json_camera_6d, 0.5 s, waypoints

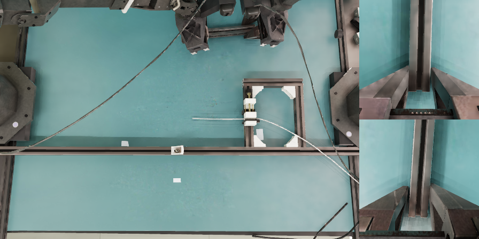R 177 -239 837, -46 22 86, -12 -98 19, 20. L 69 -229 839, 45 13 88, 11 97 -20, 20. Camera 799, 0 -18 -98
{"right": {"position": [0.177, -0.239, 0.837], "rotation": [-0.883, 0.015, -0.470, -0.115, -0.976, 0.185], "gripper": 0.020}, "left": {"position": [0.069, -0.229, 0.839], "rotation": [0.887, -0.182, -0.424, 0.106, 0.975, -0.198], "gripper": 0.020}}

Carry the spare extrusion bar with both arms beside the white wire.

{"right": {"position": [0.169, -0.240, 0.726], "rotation": [-0.878, 0.014, -0.479, -0.110, -0.979, 0.172], "gripper": 0.007}, "left": {"position": [0.062, -0.231, 0.725], "rotation": [0.886, -0.177, -0.428, 0.104, 0.976, -0.189], "gripper": 0.008}}
